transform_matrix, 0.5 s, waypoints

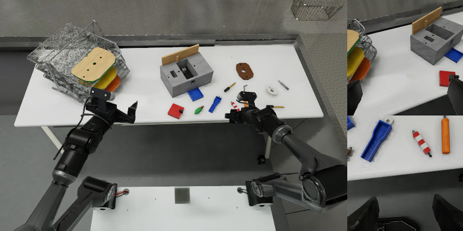R 277 -243 122, 50 3 -87, -7 -100 -7, 61. L 251 208 289, 84 -26 -47, -32 -95 -3, 100. Camera -141 47 895, 49 -2 -87, -3 -100 1
right matrix: 0.863 -0.068 0.500 0.277 -0.095 -0.995 0.029 -0.243 0.496 -0.073 -0.865 0.122; gripper: 0.061
left matrix: 0.432 -0.315 0.845 0.251 -0.176 -0.948 -0.264 0.208 0.885 -0.035 -0.465 0.289; gripper: 0.100

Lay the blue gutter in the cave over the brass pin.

right matrix: 0.798 -0.500 0.337 0.409 -0.460 -0.866 -0.194 -0.196 0.389 0.000 -0.921 0.093; gripper: 0.060
left matrix: 0.430 -0.319 0.845 0.252 -0.174 -0.947 -0.269 0.207 0.886 -0.032 -0.463 0.291
